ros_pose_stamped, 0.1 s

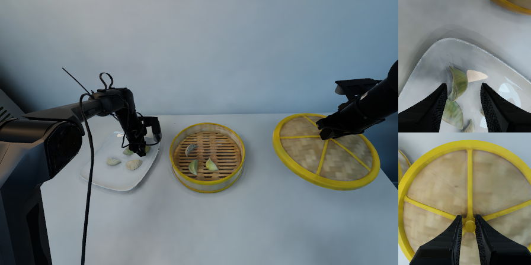R 333 -316 194, 31 4 -95, 10 -100 -1, 18. L 428 246 39, -2 -3 -100, -96 -27 3, 45. Camera 17 15 549, 69 3 -73, -1 -100 -4
right_pose: {position: {x: 0.3330, y: -0.3155, z: 0.1940}, orientation: {x: -0.987, y: -0.047, z: -0.156, w: 0.012}}
right_gripper: {position: 0.0182}
left_pose: {position: {x: 0.4277, y: 0.2458, z: 0.0393}, orientation: {x: 0.796, y: -0.605, z: 0.000, w: 0.019}}
left_gripper: {position: 0.0453}

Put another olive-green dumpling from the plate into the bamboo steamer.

right_pose: {position: {x: 0.3331, y: -0.3158, z: 0.1937}, orientation: {x: -0.986, y: -0.046, z: -0.157, w: 0.011}}
right_gripper: {position: 0.0000}
left_pose: {position: {x: 0.4316, y: 0.2494, z: 0.0109}, orientation: {x: 0.788, y: -0.616, z: -0.009, w: 0.007}}
left_gripper: {position: 0.0456}
